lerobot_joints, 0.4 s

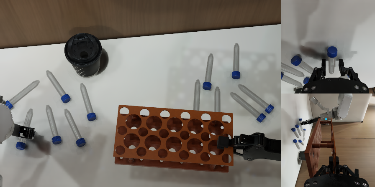R joints 35 65 -48 -90 -34 -57 -14, 437 -141 222, 24 97 0, -1 0 100, 4. L joints -89 41 107 -67 64 -58 -21, 566 279 30, 25 -6 -97, 25 97 1, 29. Camera 208 35 970, 42 -4 -91, -10 -100 0
{"right_j1.pos": 35.2, "right_j2.pos": 64.7, "right_j3.pos": -47.6, "right_j4.pos": -90.2, "right_j5.pos": -33.8, "right_j6.pos": -57.0, "right_j7.pos": -14.3, "right_grip.pos": 6, "left_j1.pos": -88.5, "left_j2.pos": 40.8, "left_j3.pos": 106.9, "left_j4.pos": -67.0, "left_j5.pos": 63.5, "left_j6.pos": -58.4, "left_j7.pos": -20.9, "left_grip.pos": 41}

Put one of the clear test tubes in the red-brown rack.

{"right_j1.pos": 35.2, "right_j2.pos": 64.7, "right_j3.pos": -47.6, "right_j4.pos": -90.2, "right_j5.pos": -33.8, "right_j6.pos": -57.0, "right_j7.pos": -14.3, "right_grip.pos": 0, "left_j1.pos": -90.0, "left_j2.pos": 39.4, "left_j3.pos": 112.6, "left_j4.pos": -66.1, "left_j5.pos": 62.8, "left_j6.pos": -54.9, "left_j7.pos": -17.6, "left_grip.pos": 0}
